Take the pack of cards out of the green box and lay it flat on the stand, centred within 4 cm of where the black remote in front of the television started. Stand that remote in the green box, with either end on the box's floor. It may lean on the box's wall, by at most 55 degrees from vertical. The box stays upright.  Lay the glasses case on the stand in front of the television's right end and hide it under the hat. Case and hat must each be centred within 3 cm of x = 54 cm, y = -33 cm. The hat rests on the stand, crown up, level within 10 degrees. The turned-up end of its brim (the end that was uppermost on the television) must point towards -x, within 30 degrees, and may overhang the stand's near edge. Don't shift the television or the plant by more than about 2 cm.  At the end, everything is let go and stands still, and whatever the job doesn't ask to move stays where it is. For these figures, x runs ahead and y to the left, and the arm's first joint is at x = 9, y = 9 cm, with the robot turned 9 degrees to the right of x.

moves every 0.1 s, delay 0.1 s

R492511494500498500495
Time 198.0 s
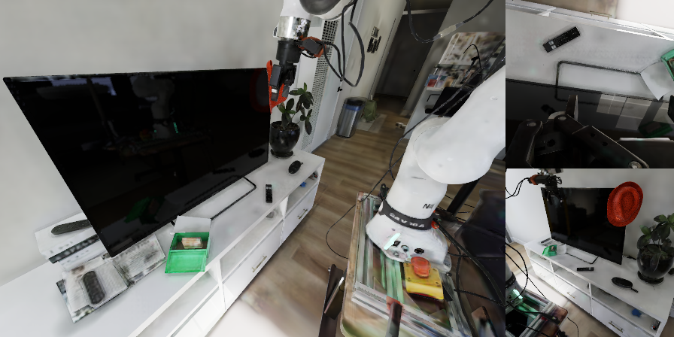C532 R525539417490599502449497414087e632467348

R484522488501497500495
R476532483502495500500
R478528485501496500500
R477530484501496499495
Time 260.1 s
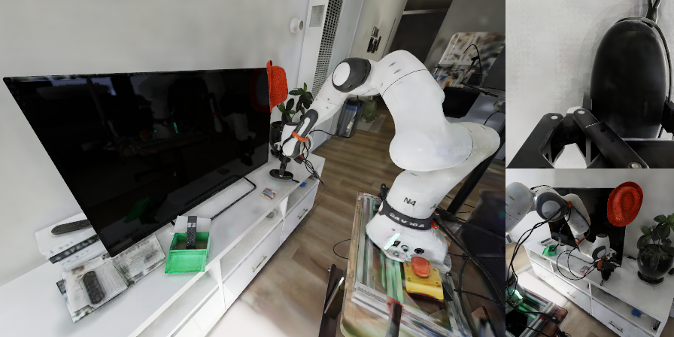C532 R552669493496600505471504404063e597519426

hold
R501500499499500500525
R501500499499500500525
R500500499499500500525
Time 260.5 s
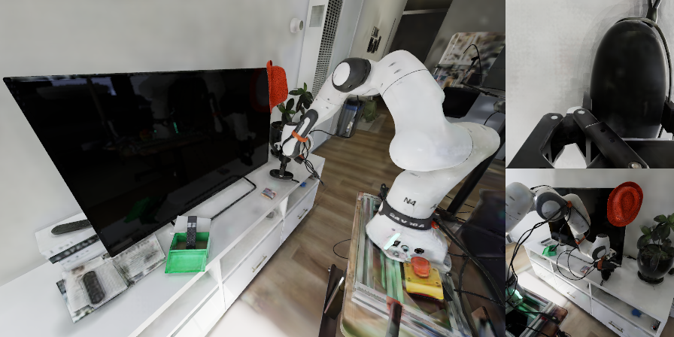C532 R552669493496600505471504404071e597519426

R500500499500500500516
R500500499500500500507
hold
R500486498
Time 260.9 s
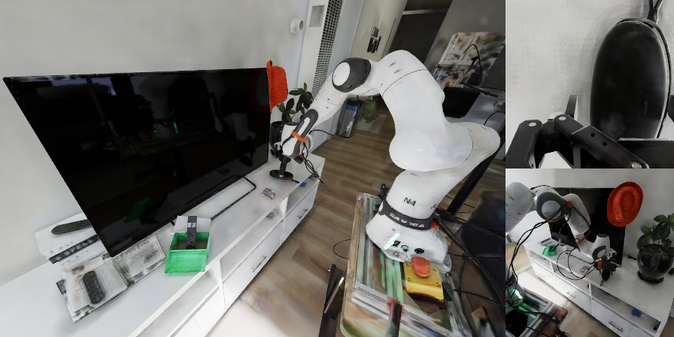C532 R552669493496600505471504404087e597518426

R500472498
R501456496500501501500
R502444492
R505431483498504502490
R508424475497506504490
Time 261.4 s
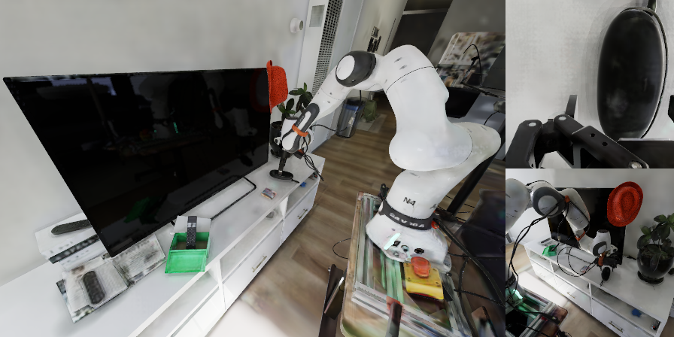C532 R551660495495600506470504405086e599512423

R510418468497507505486
R512416465498508505493
R513416463498508504487
R513418462498508504492
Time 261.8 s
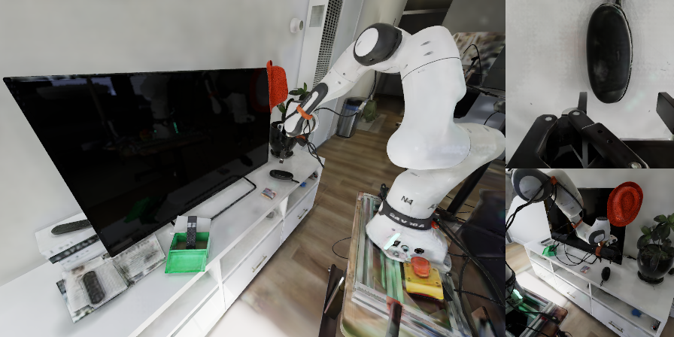C532 R550638492489599504463500407068e605497415

R513418462498508504487
R514419464499508504492
R516420465499509504487
R516421466499509503492
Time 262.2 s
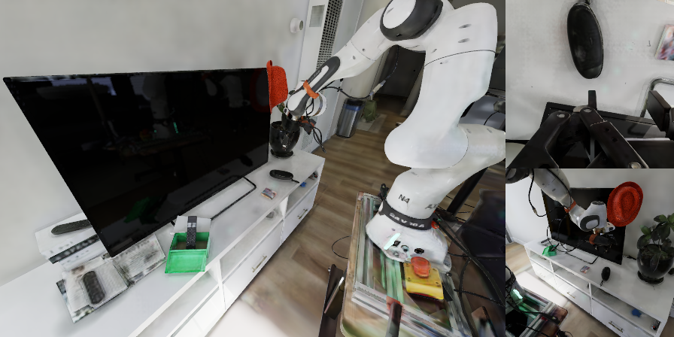C532 R550614485482598502455494411052e610482400

R517422467500509503487
R516422468500509503492
R515424472500510503487
R514425475500511504492
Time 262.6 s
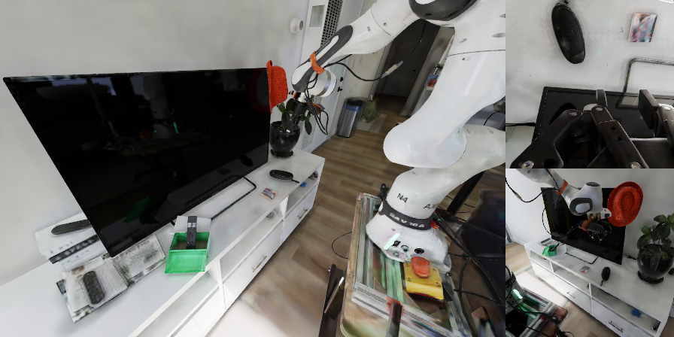C532 R551588477476597501447488416035e610471378

R512429483500512505487
R510432490500514506492
R507436500499516507494
R503437509498518508500
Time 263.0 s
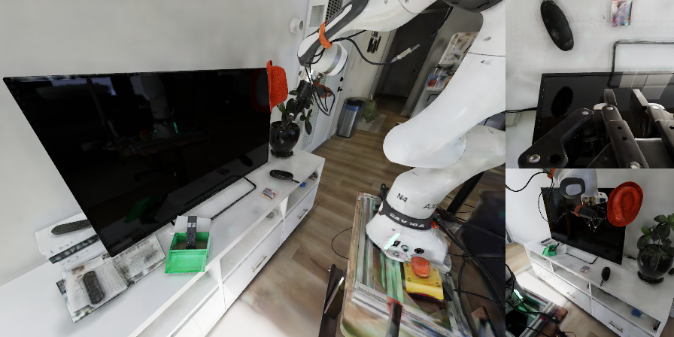C532 R551570473470595503440484421021e609468364

R497439518497520510500
R493441525496522512500
R490444532496523513500
R488447538495524514500
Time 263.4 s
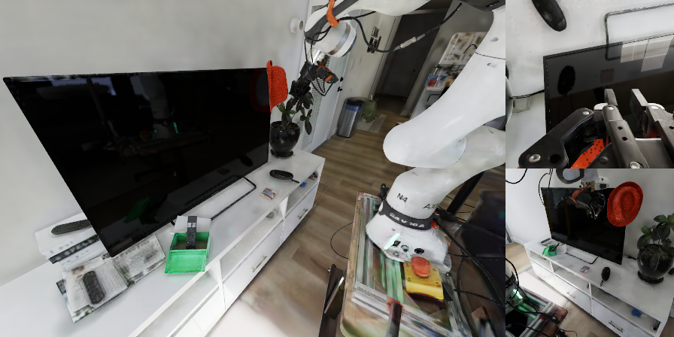C532 R548551477461592507430475433021e609467359

R486449542494524514500
R484451545494525515500
R484452548493525515500
R484451549493525516500
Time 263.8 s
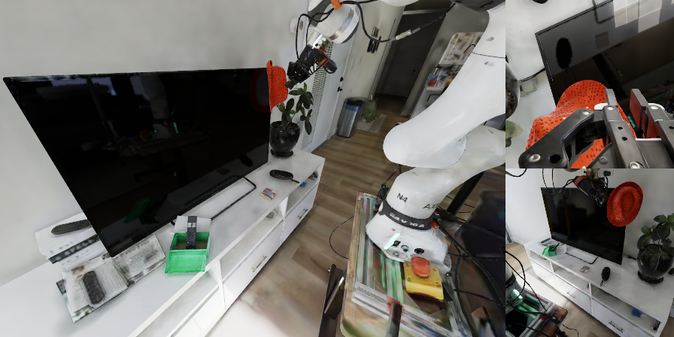C532 R543535487450586514422462451021e610468363

R484451551494525516500
R483450552494525516500
R483450553495526516500
R482450554495526516500
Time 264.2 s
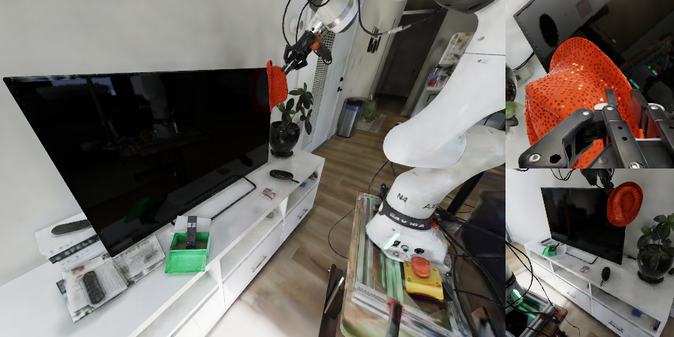C532 R538520499442578521420448471021e611469369

R479451554495526517500
R479451554495526517500
R485466542496519512500
R492482530498512507500
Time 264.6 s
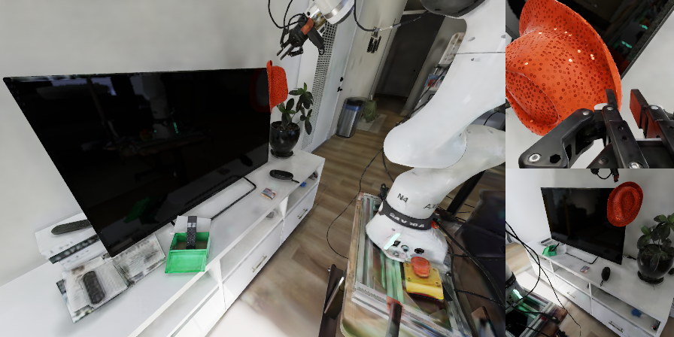C532 R532505511436570532425435491021e611470376

R498494521499508503500
R501499516500506501500
R502500513500505500500
R502500511500505500500
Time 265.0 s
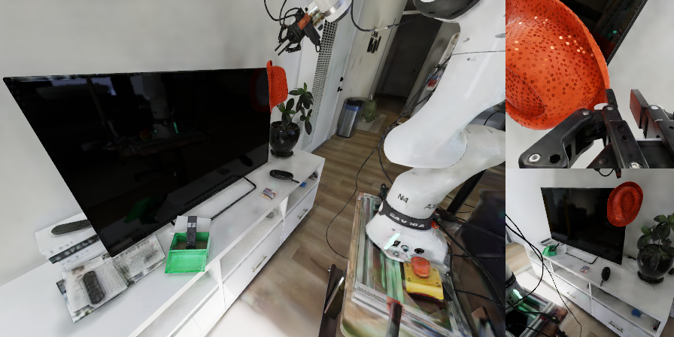C532 R530502514434568534427431496021e611471380

R501500509500504500500
R501501506
R501501503
hold
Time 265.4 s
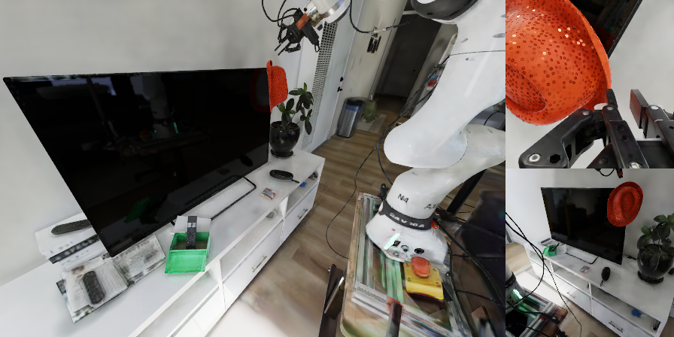C532 R530502517436568536427431499021e611472381

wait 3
R498508505499499503500
R495516511497498506500
R490520514497498507500
R486521515497497507500
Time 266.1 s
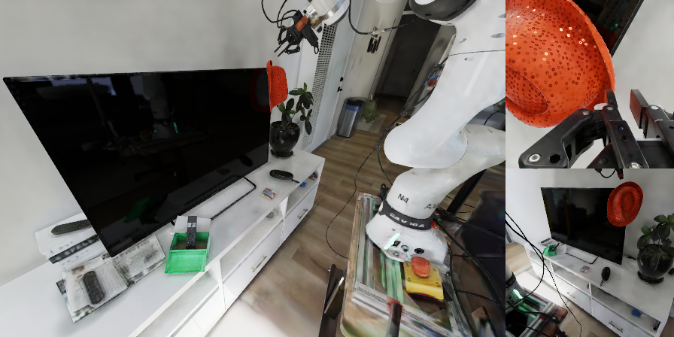C532 R530506519434567535429430501021e611473383

R487514512499497506500
R486509509500497505500
R486505506501497504500
R486504505501498503500
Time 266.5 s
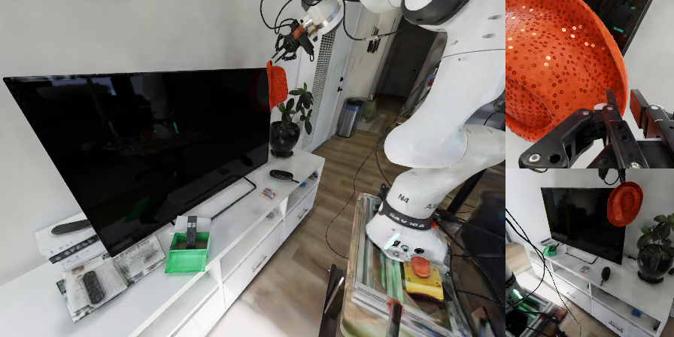C532 R528511522432566533431427502021e611475388

R489502503502498502500
R490502503501498502500
R492502503
R492503504
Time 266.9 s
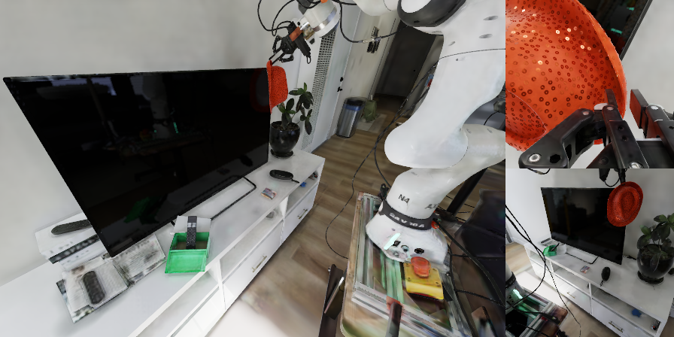C532 R525512523431565532432427502021e610476390

R492504505
R492505505
R494503504
R496502502
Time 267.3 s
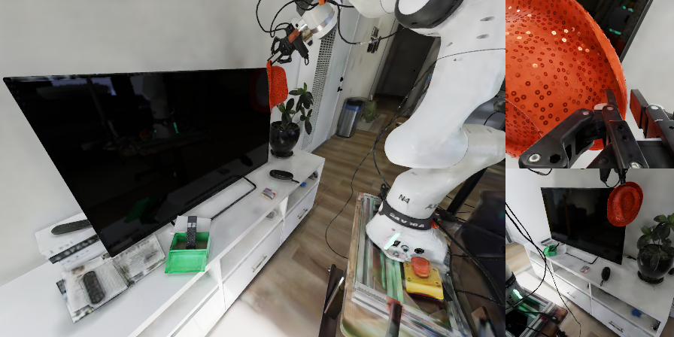C532 R523514524430564532433426502021e609476391

R498500502
hold
hold
hold
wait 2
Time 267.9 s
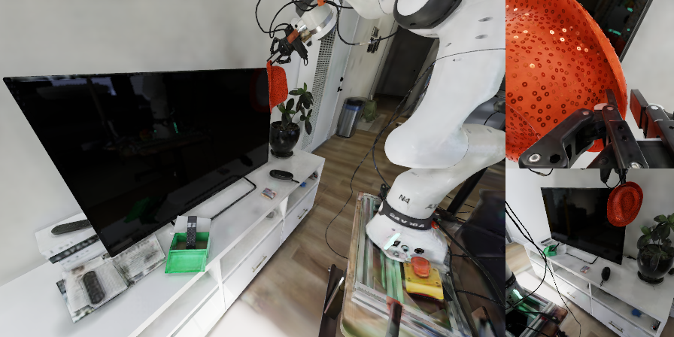C532 R522514524430564532433426502021e609477392

hold
hold
hold
hold
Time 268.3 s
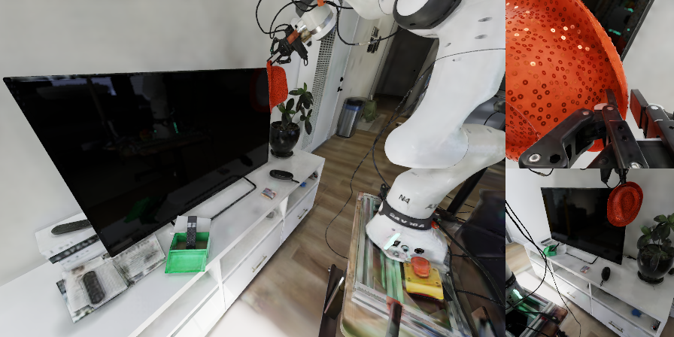C532 R522514524430564532433426500021e609477392

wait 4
R499501500500500500492
R497502501500500500492
R497502501500500500493
R498502501
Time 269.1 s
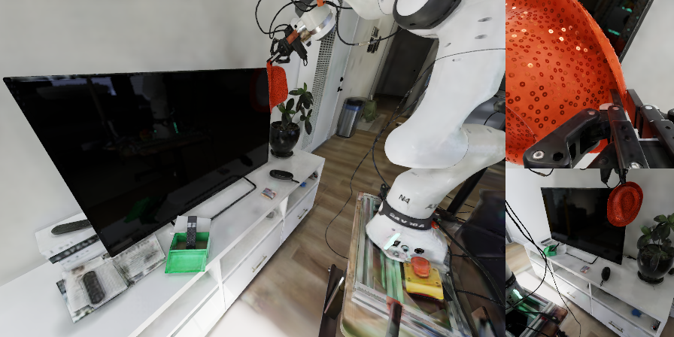C532 R521514524430564532433426500012e609477392

R498502501500500500488
R499501501500500500489
R499501501500500500493
R498500501
